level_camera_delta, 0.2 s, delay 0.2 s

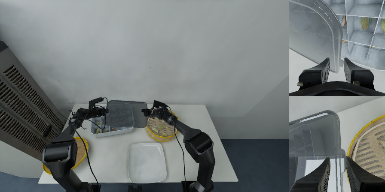R 48 760 534, -32 80 51, 92 40 -4, 28. L -258 746 534, 33 71 62, -91 42 -1, 28. Camera 897, 2 73 68, 100 -3 0

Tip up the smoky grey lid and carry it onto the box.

R412489511500481505499 L448512477496489498499
